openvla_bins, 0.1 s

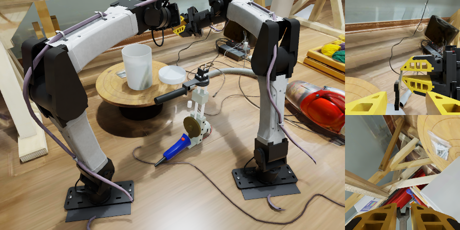R 13 -328 804, -90 14 41, 15 99 -1, 12. L -18 -321 693, 17 -41 90, 96 -13 -24, 35. Camera 615, 0 -74 -67

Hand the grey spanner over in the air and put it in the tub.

128 128 128 128 128 128 19 129 128 131 128 128 128 93
